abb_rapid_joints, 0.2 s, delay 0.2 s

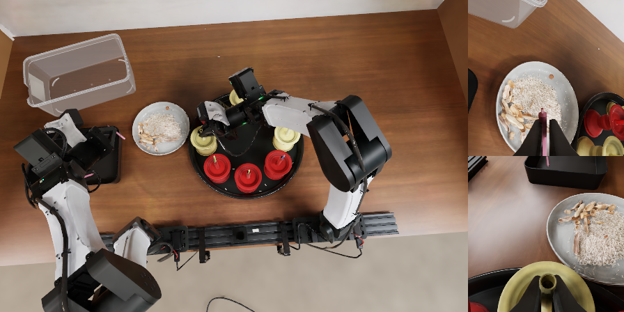R joints 31 112 63 -9 -57 -51, 283 86 111, -18 88 -44, 98 19 -2, 9. L joints 36 61 36 -26 42 -5, 280 321 171, 78 -25 -57, 17 -80 57, 3. Camera -8 11 812, 29 -1 -96, -7 -100 -1
T_ROB_R: MoveAbsJ [31.1,111.7,63.3,-9.0,-57.4,-51.5], vmax, fine, tool0;
T_ROB_R: g_MoveTo 9.3;
T_ROB_L: MoveAbsJ [36.0,61.2,36.5,-25.8,41.5,-5.3], vmax, fine, tool0;
T_ROB_L: g_MoveTo 3.5;

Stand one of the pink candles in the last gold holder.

T_ROB_R: g_MoveTo 4.5;
T_ROB_L: MoveAbsJ [23.5,48.7,24.2,-8.2,48.1,-6.5], vmax, fine, tool0;
T_ROB_L: g_MoveTo 0.0;
